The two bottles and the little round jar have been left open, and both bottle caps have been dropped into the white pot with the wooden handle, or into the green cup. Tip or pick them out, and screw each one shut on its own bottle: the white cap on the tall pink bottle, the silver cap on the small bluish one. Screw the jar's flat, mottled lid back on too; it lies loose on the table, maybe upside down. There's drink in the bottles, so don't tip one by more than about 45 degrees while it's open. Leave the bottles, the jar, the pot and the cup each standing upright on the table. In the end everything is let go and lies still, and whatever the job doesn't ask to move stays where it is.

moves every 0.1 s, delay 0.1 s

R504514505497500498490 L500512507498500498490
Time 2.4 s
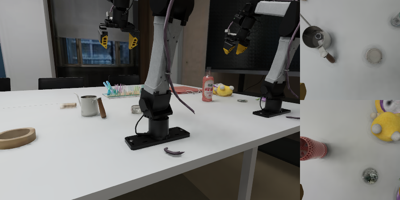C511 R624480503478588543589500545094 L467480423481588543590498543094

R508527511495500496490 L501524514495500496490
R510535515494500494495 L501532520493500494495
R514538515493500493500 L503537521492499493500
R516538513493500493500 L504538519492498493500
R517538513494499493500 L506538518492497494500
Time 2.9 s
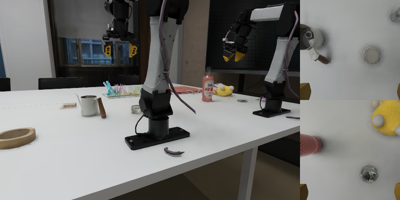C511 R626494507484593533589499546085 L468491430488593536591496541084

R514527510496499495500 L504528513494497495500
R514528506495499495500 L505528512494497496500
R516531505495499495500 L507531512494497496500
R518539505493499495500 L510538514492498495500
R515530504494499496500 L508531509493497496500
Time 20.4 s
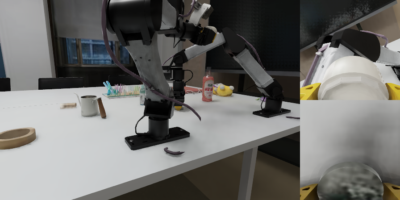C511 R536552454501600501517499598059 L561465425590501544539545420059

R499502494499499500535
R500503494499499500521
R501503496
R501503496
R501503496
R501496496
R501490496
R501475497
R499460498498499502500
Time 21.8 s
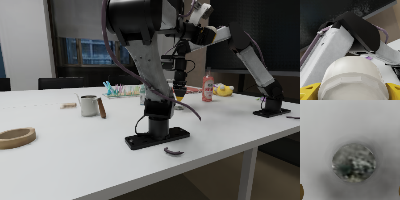C511 R535534455487599497508504600093 L561465425590501544539545420059

R506428518501483526500
R511434514503482524500
R513434512505482524500
R515434511507482525500
R517433510509483525500
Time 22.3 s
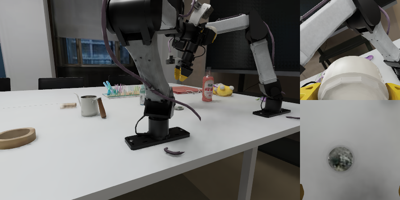C511 R537514462461592496492501600093 L561465425590501544539545420059

R520435508511483524500
R522437507512483524500
R524440504514483523500
R526442503515484522500
R528444500517485521500
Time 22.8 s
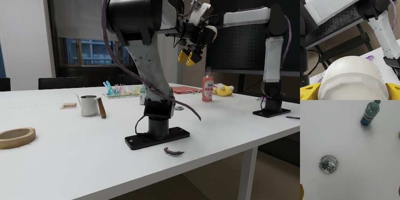C511 R545491466435576499476480595093 L561465425590500544539546420059

R529445499518485521500
R530447497519486521500
R531449496520486520500
R530455492521486518500
R528458490521486518500
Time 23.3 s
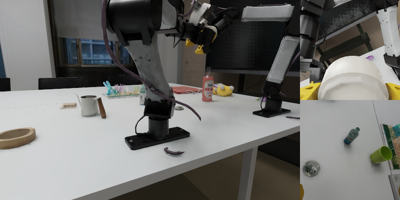C511 R554473466417556503471453583093 L561465425590500544539546420059

R521469485521485516500
R515477481521483514500
R511485477521482512500
R509488476522481511500
R509488474522481512500
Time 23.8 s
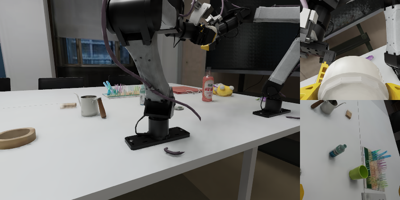C511 R558467461409541499467429563093 L561465425590500544539546420059

R510487474523481513500
R511488472523482513500
R511489471523482513500
R512490471523482513500
R513491471523482513500
